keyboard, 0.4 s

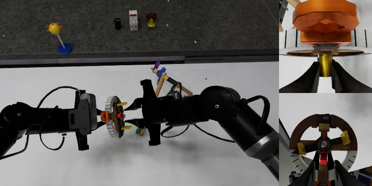R -24 460 185, -71 68 15, 14 35 -93, 21. L -99 507 195, 70 65 31, 11 33 -94, 16. Camera 710, 0 88 48, 100 0 0

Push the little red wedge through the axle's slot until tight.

R> d1 r5 s7 i13 q9 l4 L> s1 x16
